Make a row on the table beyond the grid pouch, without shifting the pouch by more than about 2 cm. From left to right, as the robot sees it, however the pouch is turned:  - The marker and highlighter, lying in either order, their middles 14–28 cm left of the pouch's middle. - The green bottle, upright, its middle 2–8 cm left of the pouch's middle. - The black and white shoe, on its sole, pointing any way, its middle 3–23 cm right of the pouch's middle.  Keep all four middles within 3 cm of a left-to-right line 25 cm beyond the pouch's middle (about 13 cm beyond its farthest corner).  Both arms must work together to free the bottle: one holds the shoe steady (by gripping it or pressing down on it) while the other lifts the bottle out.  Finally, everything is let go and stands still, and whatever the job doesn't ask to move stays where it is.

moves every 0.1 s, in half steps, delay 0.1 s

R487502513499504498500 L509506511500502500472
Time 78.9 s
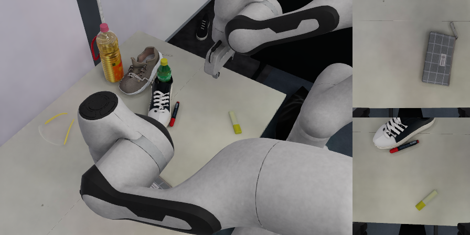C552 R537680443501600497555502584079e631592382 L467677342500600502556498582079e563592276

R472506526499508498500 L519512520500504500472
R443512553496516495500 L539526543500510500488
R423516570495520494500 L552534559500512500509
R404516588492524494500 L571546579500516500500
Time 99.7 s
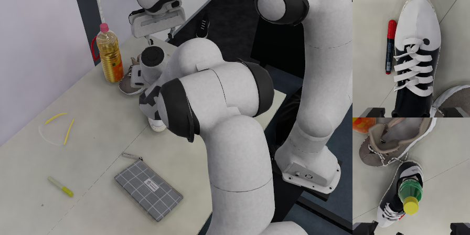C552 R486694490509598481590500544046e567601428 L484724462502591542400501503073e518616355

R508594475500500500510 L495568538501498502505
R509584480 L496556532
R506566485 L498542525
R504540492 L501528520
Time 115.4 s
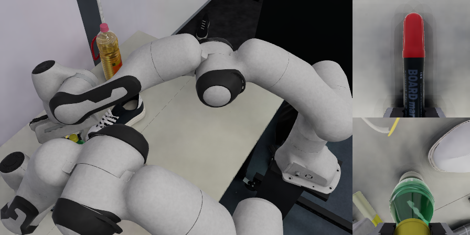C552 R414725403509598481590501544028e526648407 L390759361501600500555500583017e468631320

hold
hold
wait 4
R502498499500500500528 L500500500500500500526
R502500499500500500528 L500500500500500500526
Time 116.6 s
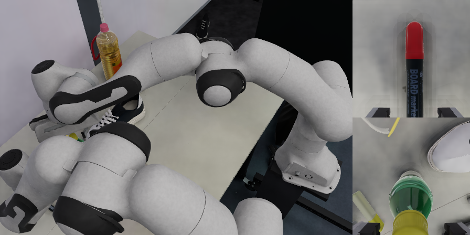C552 R414724403509598481590500544057e527647407 L390753361500600500555500583042e470627319

R510422512 L516386492
R528404515 L524380485
R557410509 L529394481
R575428502 L527412483
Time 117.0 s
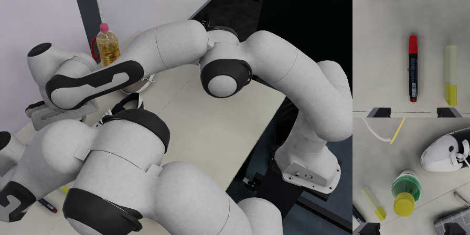C552 R418706406509598482590500544056e532635408 L393727358500600499555500583041e480612315

R564462499 L521446488
R543476498 L515464490
R514492498 L507486496
R504500499 L502496499
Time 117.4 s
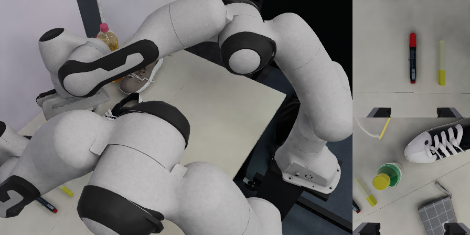C552 R428699407509598482590500544056e539620408 L396718357500600500555500583041e486605312

hold
hold
hold
hold
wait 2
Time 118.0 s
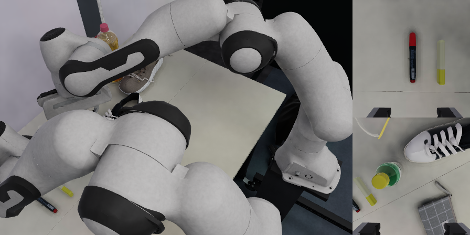C552 R428700406509598481590500544056e540620408 L396718357501600500555500583041e487605312

hold
hold
hold
hold
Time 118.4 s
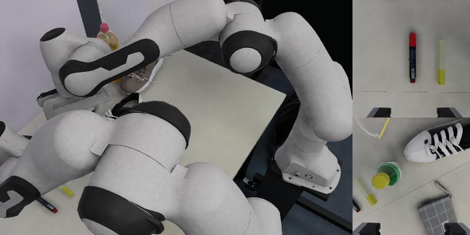C552 R428700406509598481590500544056e540620408 L396718357501600500555500583041e487605312

hold
hold
hold
hold
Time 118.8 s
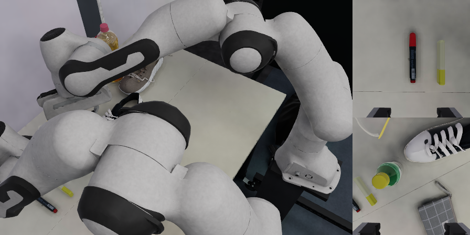C552 R428700406509598481590500544056e540620408 L396719357501600500555500583041e487605312

done
